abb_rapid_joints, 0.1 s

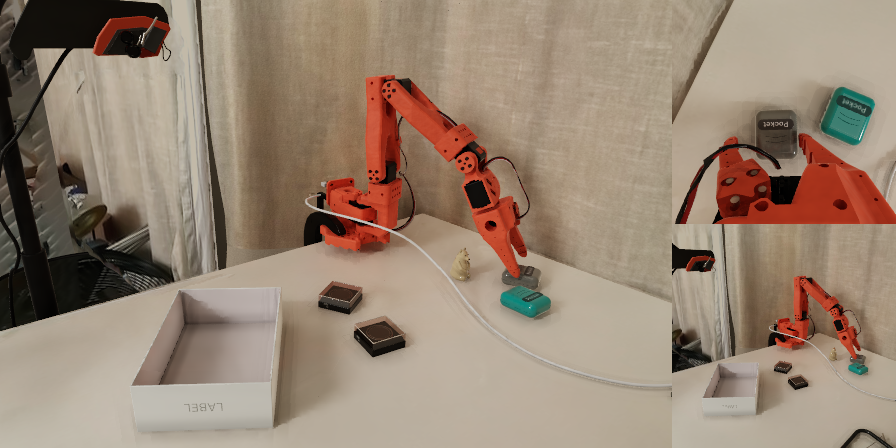R joints -28 -5 45 23 93, 199 111 31, 41 22 -88, 46 -89 0, 51. Camera 578 -412 314, -79 50 -36, 53 85 1
MoveAbsJ [-27.7,-5.4,44.6,22.9,92.6], vmax, fine, tool0;
g_MoveTo 51.2;

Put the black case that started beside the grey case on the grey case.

MoveAbsJ [-21.7,-10.7,32.6,41.6,95.2], vmax, fine, tool0;
g_MoveTo 52.6;
